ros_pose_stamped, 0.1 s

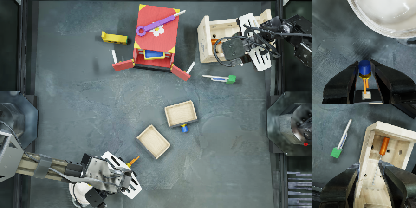R 209 -235 147, -2 33 -94, 93 36 11, 27. L -145 89 30, -3 3 -100, 73 69 0, 17. Camera 3 4 952, 7 -2 -100, 0 -100 2
right_pose: {position: {x: 0.2086, y: -0.2354, z: 0.1465}, orientation: {x: -0.549, y: -0.819, z: -0.134, w: 0.102}}
right_gripper: {position: 0.0273}
left_pose: {position: {x: -0.1453, y: 0.0894, z: 0.0303}, orientation: {x: -0.395, y: -0.918, z: -0.007, w: 0.019}}
left_gripper: {position: 0.0170}

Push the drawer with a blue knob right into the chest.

right_pose: {position: {x: 0.1703, y: -0.2306, z: 0.1460}, orientation: {x: -0.464, y: -0.875, z: -0.120, w: 0.065}}
right_gripper: {position: 0.0280}
left_gripper: {position: 0.0000}
